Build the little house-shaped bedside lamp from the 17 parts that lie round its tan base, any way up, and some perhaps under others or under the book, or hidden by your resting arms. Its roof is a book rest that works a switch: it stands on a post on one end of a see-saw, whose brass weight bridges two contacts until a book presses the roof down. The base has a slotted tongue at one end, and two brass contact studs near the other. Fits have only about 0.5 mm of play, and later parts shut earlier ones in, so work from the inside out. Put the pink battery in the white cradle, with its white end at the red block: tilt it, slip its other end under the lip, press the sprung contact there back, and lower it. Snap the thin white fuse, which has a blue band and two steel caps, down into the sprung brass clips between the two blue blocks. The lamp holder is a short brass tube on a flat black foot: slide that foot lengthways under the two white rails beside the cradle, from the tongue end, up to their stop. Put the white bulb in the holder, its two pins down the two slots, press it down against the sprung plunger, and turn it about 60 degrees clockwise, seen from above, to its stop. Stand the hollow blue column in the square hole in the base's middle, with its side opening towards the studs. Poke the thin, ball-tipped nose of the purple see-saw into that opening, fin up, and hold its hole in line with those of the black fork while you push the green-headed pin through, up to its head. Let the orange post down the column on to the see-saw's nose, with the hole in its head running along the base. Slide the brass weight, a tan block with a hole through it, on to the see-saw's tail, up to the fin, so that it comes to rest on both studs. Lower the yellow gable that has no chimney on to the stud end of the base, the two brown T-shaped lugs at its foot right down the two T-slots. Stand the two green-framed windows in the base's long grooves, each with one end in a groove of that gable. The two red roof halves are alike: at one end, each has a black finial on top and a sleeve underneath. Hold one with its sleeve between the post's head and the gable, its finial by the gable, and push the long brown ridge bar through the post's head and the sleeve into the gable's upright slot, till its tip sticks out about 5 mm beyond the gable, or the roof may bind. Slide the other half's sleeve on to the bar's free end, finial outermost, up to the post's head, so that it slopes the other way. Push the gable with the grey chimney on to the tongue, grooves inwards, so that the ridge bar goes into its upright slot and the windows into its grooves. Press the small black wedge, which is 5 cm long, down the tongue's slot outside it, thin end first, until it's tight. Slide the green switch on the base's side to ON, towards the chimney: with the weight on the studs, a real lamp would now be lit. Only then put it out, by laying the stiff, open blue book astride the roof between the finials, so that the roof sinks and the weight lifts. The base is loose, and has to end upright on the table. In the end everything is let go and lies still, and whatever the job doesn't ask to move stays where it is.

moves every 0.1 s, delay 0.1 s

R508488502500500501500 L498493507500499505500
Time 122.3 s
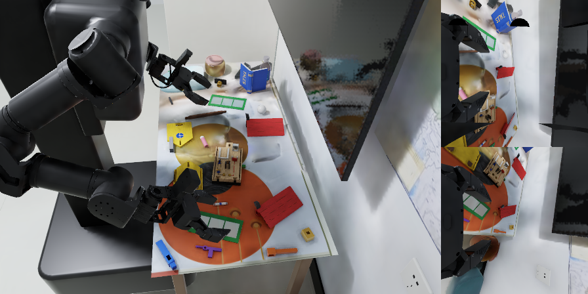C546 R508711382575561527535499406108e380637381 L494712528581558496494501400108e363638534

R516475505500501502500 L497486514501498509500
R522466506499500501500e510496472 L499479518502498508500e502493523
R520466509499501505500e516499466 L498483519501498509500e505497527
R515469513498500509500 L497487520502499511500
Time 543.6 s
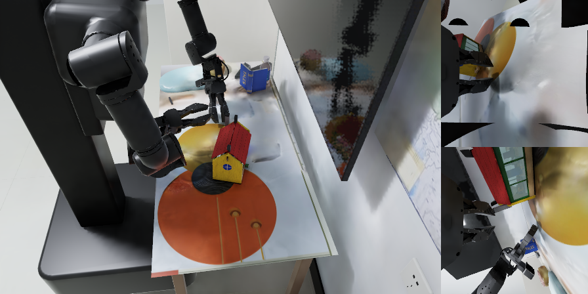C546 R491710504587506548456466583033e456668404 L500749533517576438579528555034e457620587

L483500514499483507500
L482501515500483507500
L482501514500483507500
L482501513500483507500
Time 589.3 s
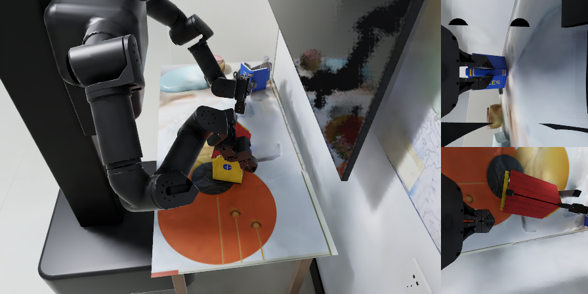C546 R530724441540588525591459495000e458652359 L538740597530541586405500533022e466653555

R481500496500500484500
R482500496500500484500
R483502496500501483500
R482503497500501483500
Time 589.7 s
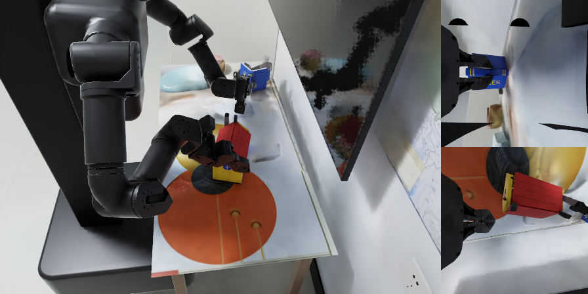C546 R525721439567571524574433494000e444652355 L538740597530541586405500532022e466653555

R481505498500500484500
R483504499500500484500
R484505499500501483500
R484506500500501483500
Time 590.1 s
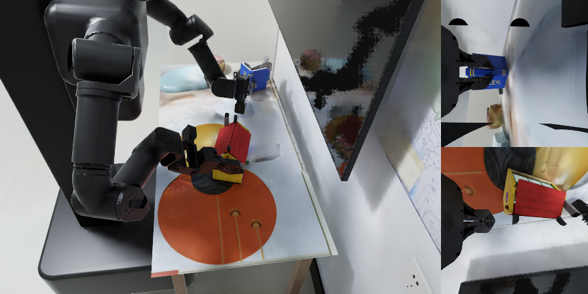C546 R521721438582553524556417493000e434653356 L538740597530541586405500533022e466653555

R483509500500501483500
R485509501500501483500
R485511503499501483500
R486512505499501483500
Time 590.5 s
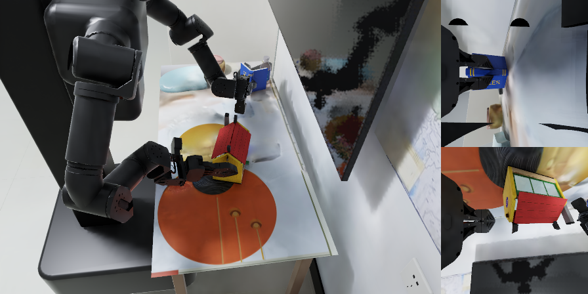C546 R515722438593528522530405491000e427656362 L538740597530541586405500533022e466653555

R490515507500501488500
R495515507500501493500
R499511506500500495500
R500508505500500497500
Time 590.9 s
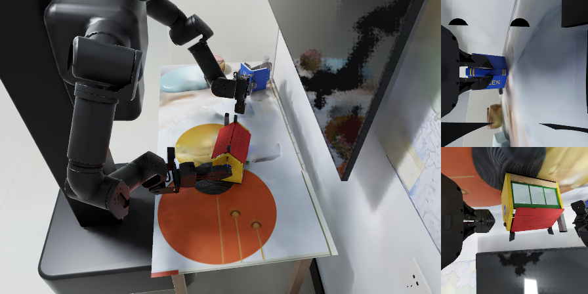C546 R511727440597512521514401491000e424662371 L538740597530541586405500533022e466653555

R501507504500501497500
R500505505500500497500
R500506505500500497500
R501505505
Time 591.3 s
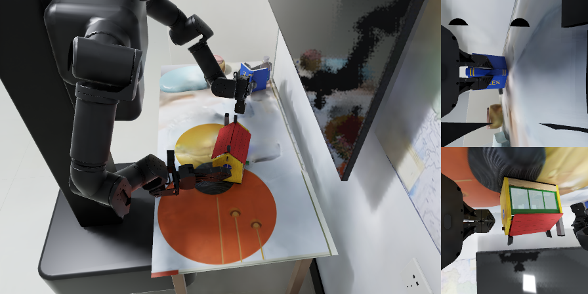C546 R511729441597508521510401492000e424664376 L538740597530541586405500533022e466653555

R501505505501500498500
R501502502
R502501501
R502499501
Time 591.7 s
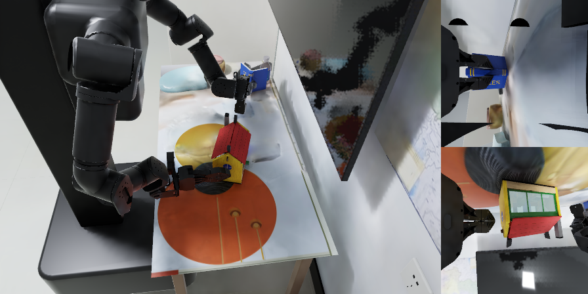C546 R510731442598505521507401491000e424665379 L538740597530541586405500533022e466653555

R502499501
R502500501
R502499501
R502499501
R502499501
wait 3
L500496500
L500492500
L500484501
L501478503
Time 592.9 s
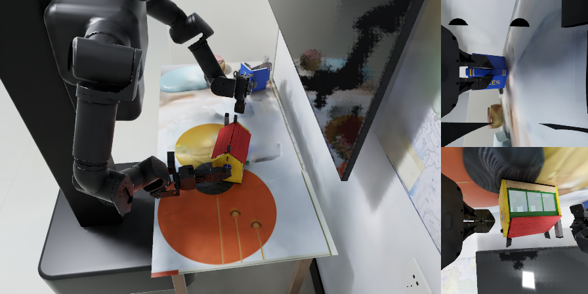C546 R511731443598505521507401491000e424665379 L537737596530541586406499533022e466651558

L502475502
L502474501
L500463493497500500490
L498452486494500501490
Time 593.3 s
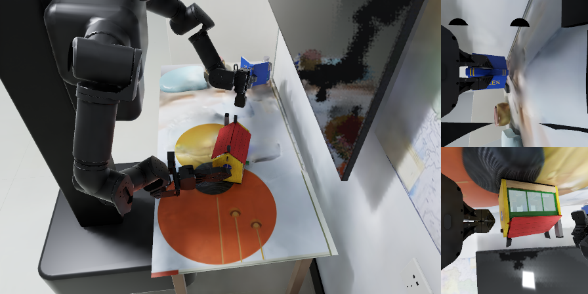C546 R511731443598505521507401491000e424665379 L537728596529542586405499533022e466645565

L499453473490500501490
L497459462487500502490
L495465456485499503490
L495467455484499502490
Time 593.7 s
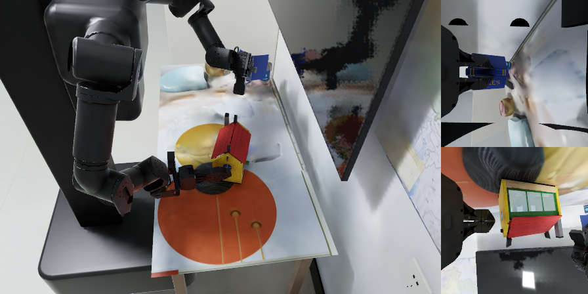C546 R511731443598505521507401491000e424665379 L534710582525558578405500531022e464631577

L496473459485499502490
L496479465488499502490
L496481469489499502490
L495483468488499502490
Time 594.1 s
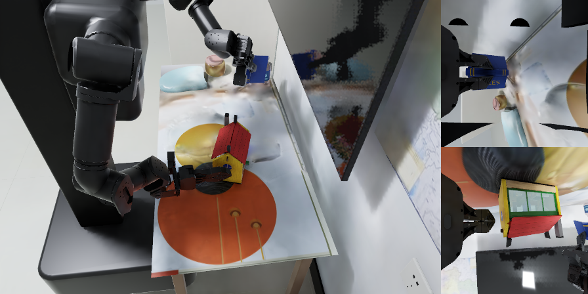C546 R511731443598505521507401491000e424665379 L531703568522572566405501530022e465626580

L496483468488498502490
L495485467488498502490
L496486466488499501490e509487499
L495487465488499502490e511485499
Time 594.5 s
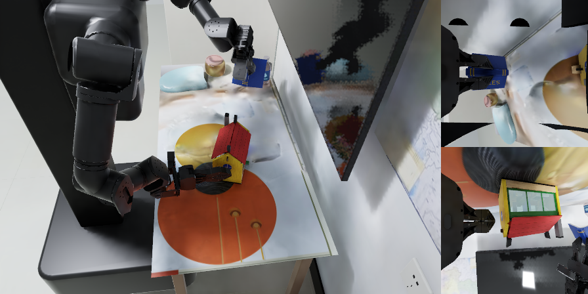C546 R511731443598505521507401491000e424665379 L528697552516585551404502527022e466623580

L496486467489499502490
L496488466488499502490
L496489464488499502490
L495490465488499502490e509491497
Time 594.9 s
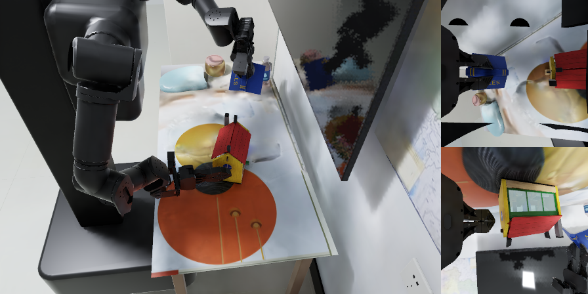C546 R511731443598505521507401491000e424665379 L526693540513592538404502526022e469620579

L493492465488499503490e509489497
L496490467488499502490
L495492466488499502490
L495494466488498502490
